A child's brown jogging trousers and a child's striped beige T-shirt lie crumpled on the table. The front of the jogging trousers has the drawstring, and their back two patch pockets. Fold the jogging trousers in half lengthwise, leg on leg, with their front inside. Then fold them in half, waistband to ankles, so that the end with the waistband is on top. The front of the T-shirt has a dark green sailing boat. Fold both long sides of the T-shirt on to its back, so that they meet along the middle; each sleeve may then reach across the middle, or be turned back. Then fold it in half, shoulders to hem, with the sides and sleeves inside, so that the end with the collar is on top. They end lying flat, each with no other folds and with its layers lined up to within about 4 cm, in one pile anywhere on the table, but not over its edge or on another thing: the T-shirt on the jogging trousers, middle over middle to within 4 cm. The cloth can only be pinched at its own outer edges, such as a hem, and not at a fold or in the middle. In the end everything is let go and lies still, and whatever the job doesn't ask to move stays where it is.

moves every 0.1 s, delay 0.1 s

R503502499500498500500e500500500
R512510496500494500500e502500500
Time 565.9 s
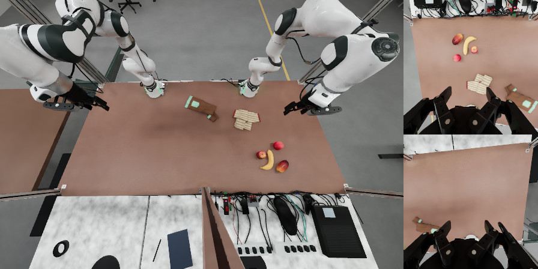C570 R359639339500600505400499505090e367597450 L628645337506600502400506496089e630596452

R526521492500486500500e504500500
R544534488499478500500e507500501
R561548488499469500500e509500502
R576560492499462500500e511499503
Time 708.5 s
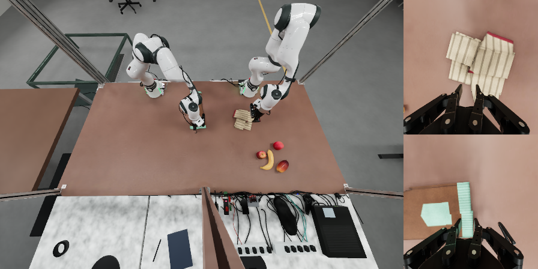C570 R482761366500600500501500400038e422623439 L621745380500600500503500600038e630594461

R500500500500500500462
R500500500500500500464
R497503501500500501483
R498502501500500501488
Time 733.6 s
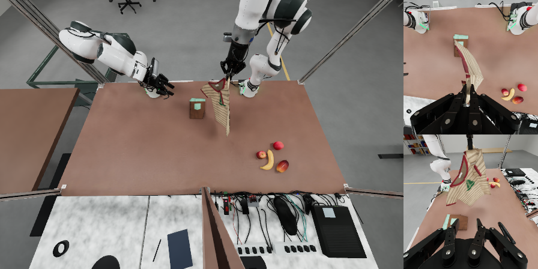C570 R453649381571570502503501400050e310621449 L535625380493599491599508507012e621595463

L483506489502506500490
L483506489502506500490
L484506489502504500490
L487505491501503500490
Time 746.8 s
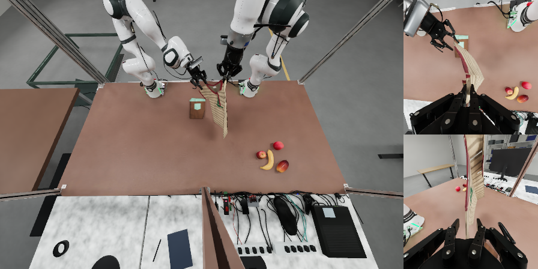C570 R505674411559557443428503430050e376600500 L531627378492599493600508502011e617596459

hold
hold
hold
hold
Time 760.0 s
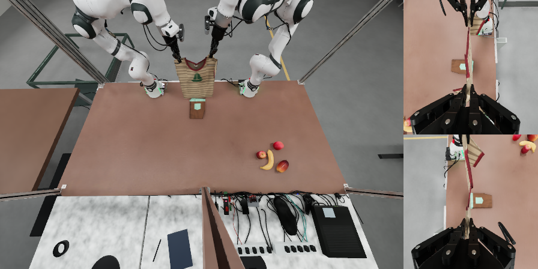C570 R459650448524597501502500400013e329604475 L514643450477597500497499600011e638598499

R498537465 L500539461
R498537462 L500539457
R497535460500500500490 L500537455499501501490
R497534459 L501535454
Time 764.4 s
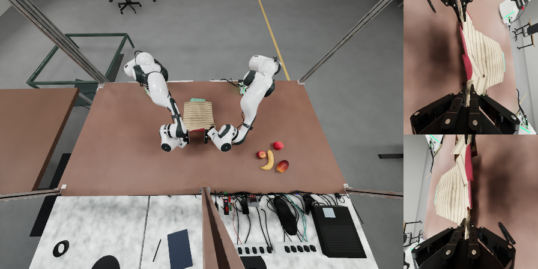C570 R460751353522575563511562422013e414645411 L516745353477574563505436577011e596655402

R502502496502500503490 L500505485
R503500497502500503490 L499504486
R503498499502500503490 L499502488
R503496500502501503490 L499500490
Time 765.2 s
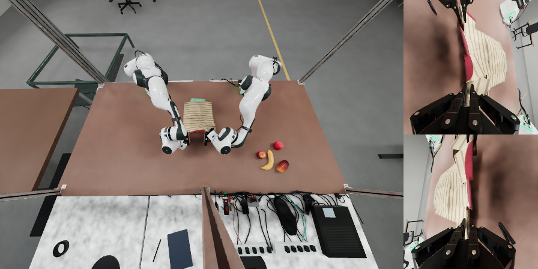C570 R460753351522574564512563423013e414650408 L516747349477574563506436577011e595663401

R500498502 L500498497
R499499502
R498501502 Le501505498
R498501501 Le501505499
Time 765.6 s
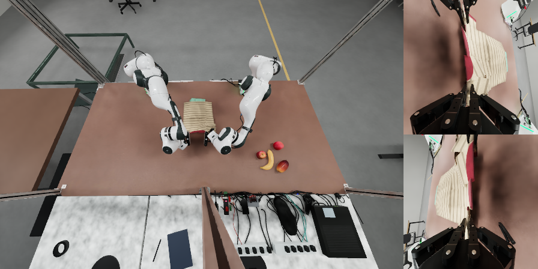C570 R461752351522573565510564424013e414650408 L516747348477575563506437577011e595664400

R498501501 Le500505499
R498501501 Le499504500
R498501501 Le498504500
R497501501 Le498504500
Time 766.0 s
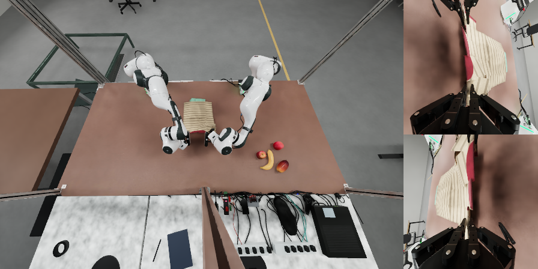C570 R461752352521573565510564424013e414650408 L516747348476574563506436577011e596664400

R498501500 Le498504500
Le498504500
Le498504500
Le498504500
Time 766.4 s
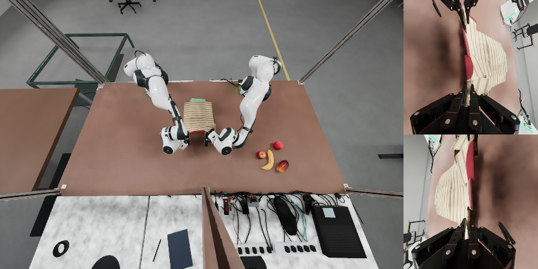C570 R461752352520574565510564424013e414650408 L516747348476574563506436577011e596664400

Le498504500
R500500500500500500526 L499500501500501500527e499504500
R500500500500500500526 L499500500500501500527e499504500
R500500500500500500526 L500500500500500500527
R500500500500500500513 L500500499500500500516
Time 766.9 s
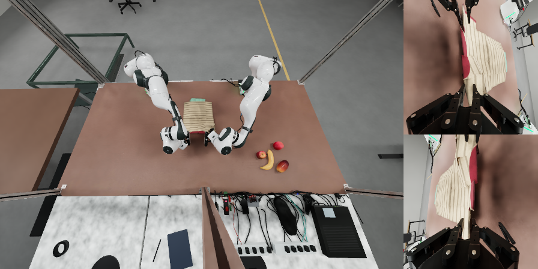C570 R461752352520574565510564424032e414650408 L516747349477574563506436577029e596664400

hold
hold
hold
hold
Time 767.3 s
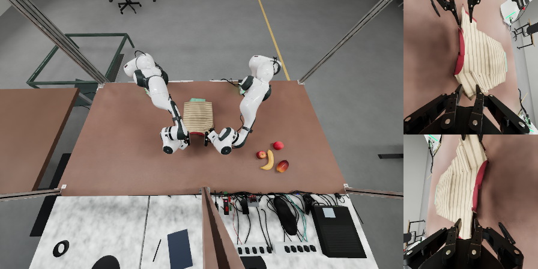C570 R461752352520574565510564424039e414650408 L516747348477574563506437577038e596664400

hold
hold
hold
hold
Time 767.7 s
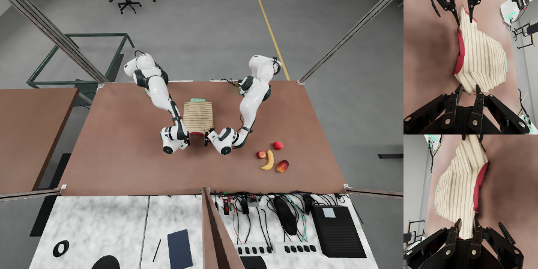C570 R461752352520574565510564424039e414650408 L516747348477574563506437577038e596665400

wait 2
R499498499 L501498499
R499497497 L502496497
R497492494 L503492494
R496488491500501500500 L504489491
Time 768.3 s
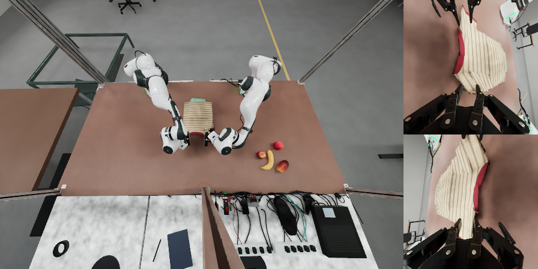C570 R460752352520574565510564424039e414650408 L517746348477574563506436577038e596665400

R492483490499503502500 L504487490499498498500
R489479491499504503500 L504487490499496497500
R483476496499506506500 L504486494498493494500
R480473501498509508500 L506485497497492491500
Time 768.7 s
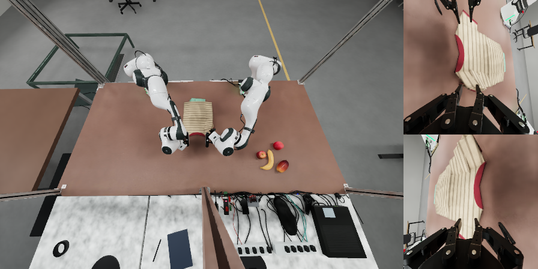C570 R458751349519575563506563423039e413649408 L518742345476574562503436577038e596666400

R475473511497512510500 L507485504495489488500
R472475520496515511500 L510485511493487485500
R470478530495518513500 L514488520492485482500
R468481539494520514500 L520490527492483480500
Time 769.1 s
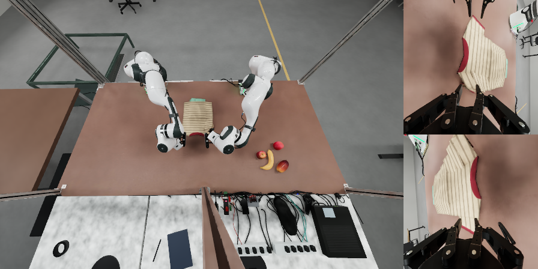C570 R451746348516580558490560421039e413641412 L516739344476578557487439578038e596658401

R466483545493521515500 L524492531491481479500
R464484549493522514500 L526494533491479479500
R464485550493523513500 L528495533490478480500
R464485550493524512500e477440557 L529495532490478481500
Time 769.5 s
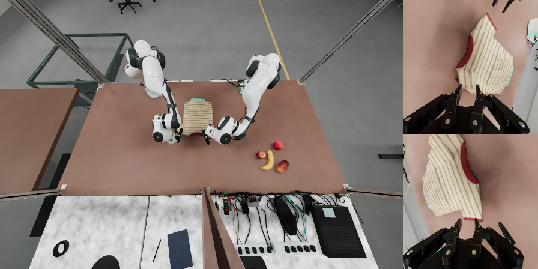C570 R441743355512587548464549421039e413626425 L516737350481586548462449577038e597639408

R465486547493524511500e470445554 L529495530489477483500
R467486545492524510500 L529495529489477484500
R470488541492524509500 L529495528488476485500
R473488538492525508500 L529494528488475486500
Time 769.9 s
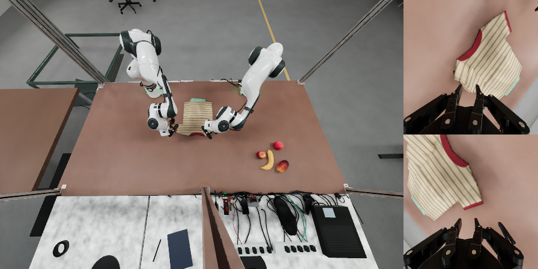C570 R430740365507592538439534428039e408613438 L517736357486592537438463569038e597625418

R476489534492525507500 L528493527487475487500
R479490531492525505500 L528492527487475488500
R482491528492525504500 L529491526487474489500
R484492526491525503500 L529491526487474490500
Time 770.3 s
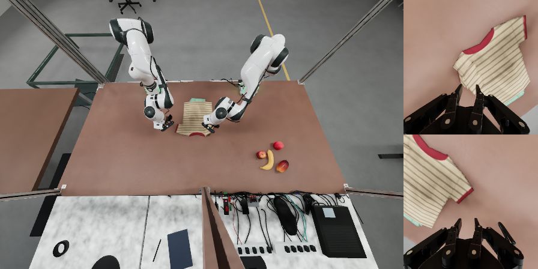C570 R421738370502597526420517443039e398603447 L519735364492597524419479555038e597616428

R487492525491525501500 L529492525487474492500
R490493525491525499500 L528494525487474493500
R494494526492525496500 L528498524488475494500
R496493525492524494500 L527503524489476495500
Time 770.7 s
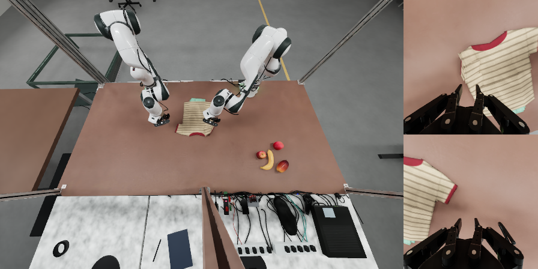C570 R412737373494599513407499464039e380598451 L521734371497599512406493534038e599609437

R496493521492522494500 L526510523491478497500
R496492517492520494500 L526516521492479498500
R497492514493517495500 L525524519494482499500
R499493513495513495500 L524527515495484500500
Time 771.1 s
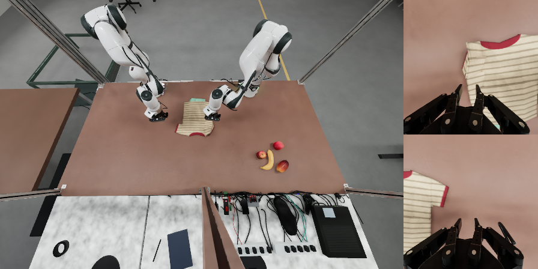C570 R408737376495600505401496486039e363596452 L522739378500600504401500514038e599607442

R501494511497509495500 L522520510497489500500
R502495509498506495500 L520519506497491500500
R503495508498504496500 L518518502497493500500
R503495508498503496500 L516518501497493500500
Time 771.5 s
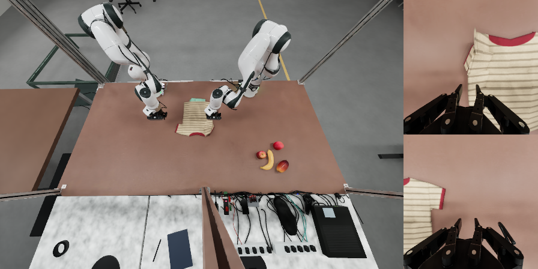C570 R407736378496600502400496495039e359596454 L525745382500600502400500505038e598607442

R504495508498502496500 L515516500498494500500
R504495508499502495500 L515514499498495500500
R504495508499501495500 L515512498498496500500
R504495508499501495500 L514511498498496501500
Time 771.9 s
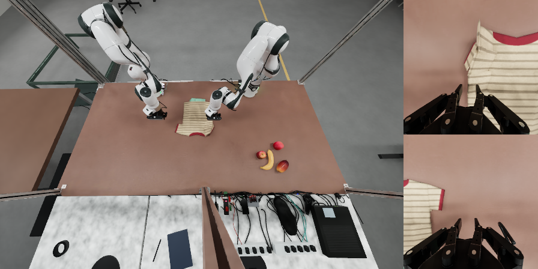C570 R407736378495600501400495497039e358596455 L525750383501600502400501501038e596608441

R504495507500501496500 L514511498498496501500
R504496506500500496500 L514508499498496501500
R503497503 L515508499498497500500
R501498501 L514508498498497500500
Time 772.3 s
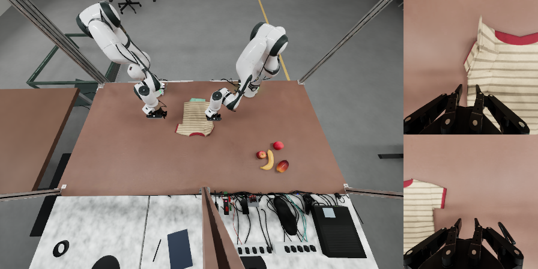C570 R408735380499600500400499498039e354596456 L525752383500600502400500500038e595609440

L514506498498497500500
R499501499 L514504497498497501500
R499502498 L514503497498497501500
R499502498 L514501497498497501500
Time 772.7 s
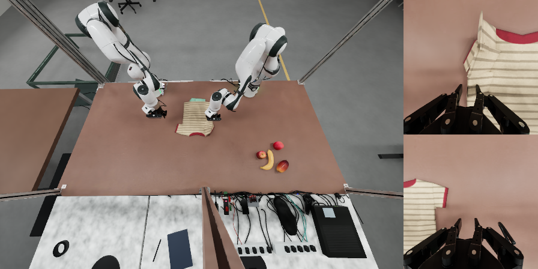C570 R408734380501600500400501498039e352596457 L525754383501600502400501500038e595610440

R499502498 L515501497498497500500
R499502498 L515501497498497500500
R499502498 L513500499498497500500
R499502498 L509498501
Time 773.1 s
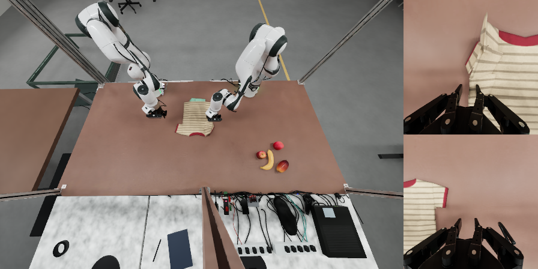C570 R408734380501600500400501498039e352596457 L527755382501600501400501499038e594610440

R499502498 L505496503
R499502498 L502494503
R499502498 L501493502
R499502498 L501495501
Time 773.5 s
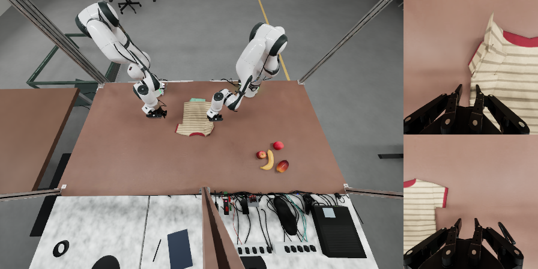C570 R408735380501600500400501498039e353596457 L528755382501600500400501497038e595609441

R499501498 L501497501
R500500498
R501499498
R501499498 L500502500
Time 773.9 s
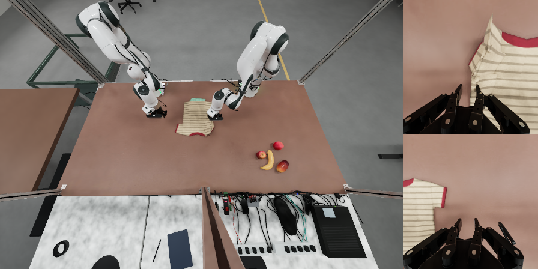C570 R407735380500600500400500498039e354596457 L529754382500600499400500497038e596608442

R501499498
hold
hold
hold
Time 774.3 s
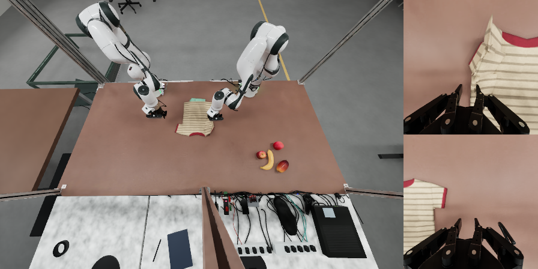C570 R408735379499600500400499497039e354596457 L529754383500600500400500497038e596608442

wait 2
L499501499
L498501499
L498501499
L498503499
L497504499
L496506500
L494509500
L494510500
L492512500
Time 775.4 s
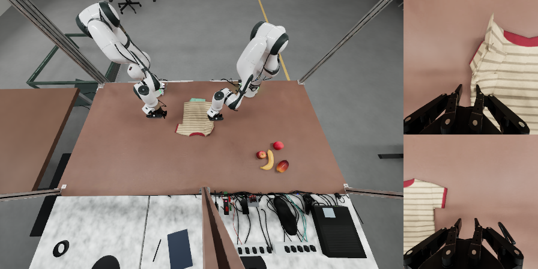C570 R408735379499600500400499497039e354596456 L529754383501600500400501497038e595609442

L490512500
L488512499
L488512498
L488513498
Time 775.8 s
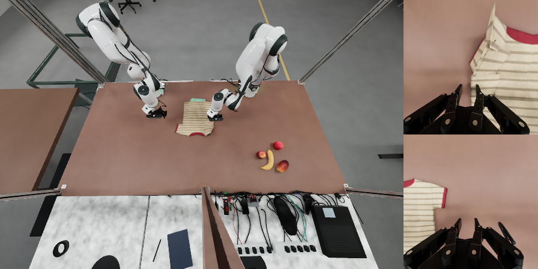C570 R408735380500600500400500497039e354596456 L529757384502600501400502498038e594610441

L489513497
L490513497
L490513497
L490513497
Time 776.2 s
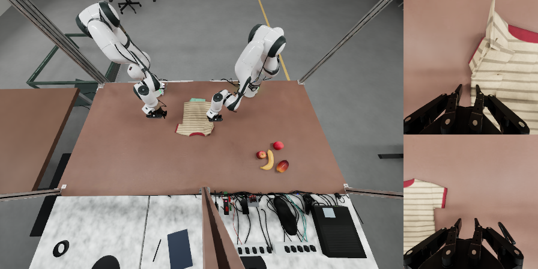C570 R408735380500600500400500497039e354596456 L529759384502600501400502498038e593611440

L490511498
L490510498
L490508498
L491506498
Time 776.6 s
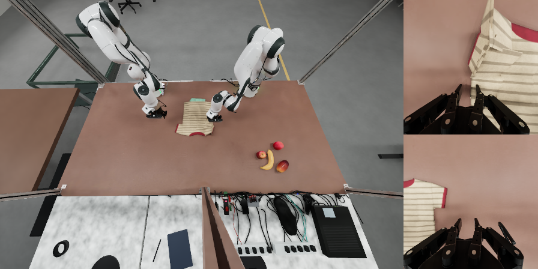C570 R408735380500600500400500497039e354596456 L529761384502600501400502498038e592612439

L491505498
L491505498
L492505499
L494504500
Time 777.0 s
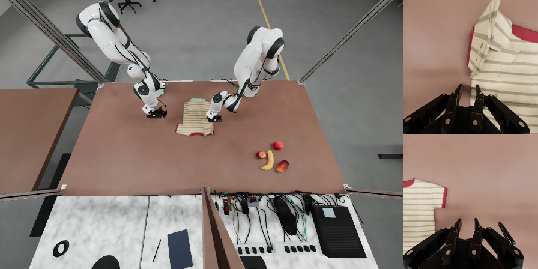C570 R408735380500600500400500497039e354596456 L528761383501600500400501498038e591612439

L496503500
L500500500
L500500500
hold
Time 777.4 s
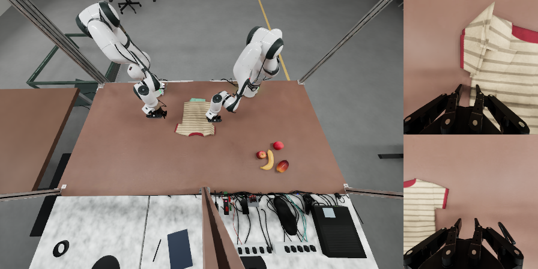C570 R408735380500600500400500497039e354596456 L527762383501600500400501497038e591613439

hold
hold
hold
hold
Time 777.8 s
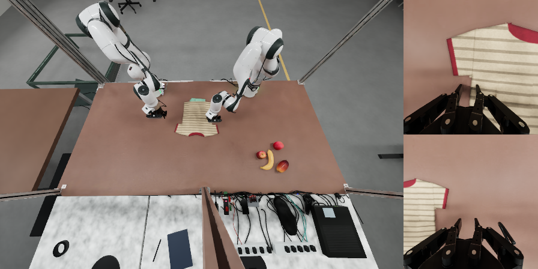C570 R408735380500600500400500497039e354596456 L527762383501600500400501497038e591613439

L500498500500501500500
L499496500500503500500
L496496499500504501500
L494496499500505500500
L494497498500505500500
L494497497500505500500
L497498497500505500500
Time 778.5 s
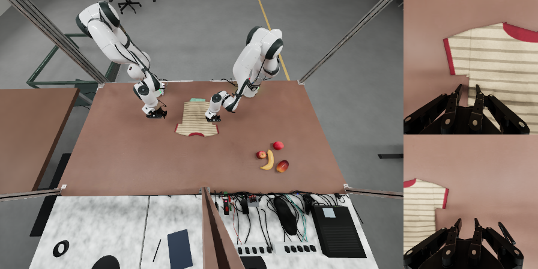C570 R408735380500600500400500497039e354596456 L525761383500600500400500499038e591613439

L499498497500504499500
L501498497500504499500
L502497497500503499500
L503497498500503499500
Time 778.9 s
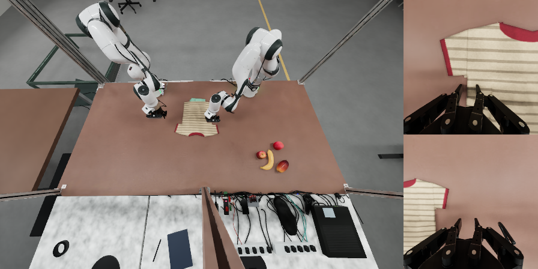C570 R408735380500600500400500497039e354596456 L523762383499600500400499500038e590614438

L503496498500503499500
L503497498
L503497499
L504497499
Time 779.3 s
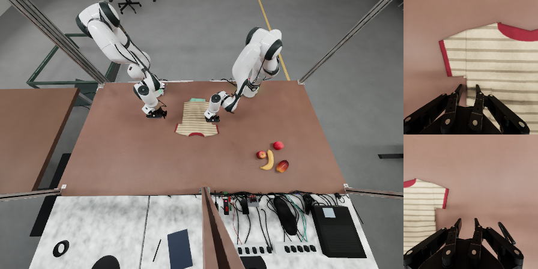C570 R408735380500600500400500497039e354596456 L523762383499600500400499502038e590614438

L504497499
L504498499
L503498499
L503498499
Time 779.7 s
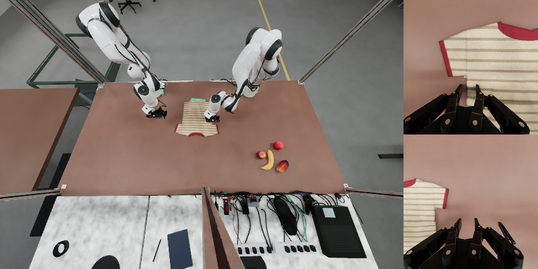C570 R408735380500600500400500497039e354596456 L524761383500600500400500503038e590614438

L502498499
L502498500
L502498500
L501498500
L501498500
L501498500
